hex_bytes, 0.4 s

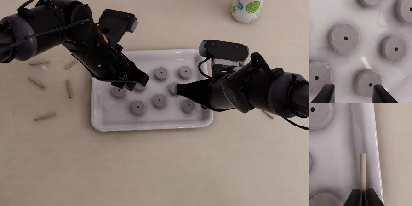R 127 660 322, -12 93 35, 99 15 -4, 2. L -45 618 336, 34 94 5, 82 -27 -51, 30. Camera 696, 2 91 42, 100 -3 0

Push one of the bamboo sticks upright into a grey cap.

75D6F978193A94F505FFF7F291D7A06897B885FB42
